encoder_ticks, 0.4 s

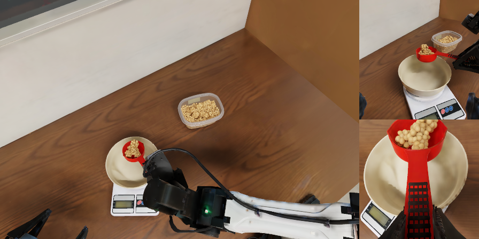R joints 43 82 49 -13 24 33, 327 -38 160, 75 14 -65, 7 -99 -13, 19. L joints 14 67 43 -12 66 33, 311 173 262, 55 -80 -24, -82 -57 0, 88. Camera 146 -7 792, 40 -27 -88, -55 -84 0
2536,2976,2606,1904,2318,2426,19,2210,2809,2542,1915,2795,2419,88

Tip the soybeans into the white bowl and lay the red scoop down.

2509,3034,2690,1813,2162,2584,0,2210,2809,2542,1915,2795,2419,88
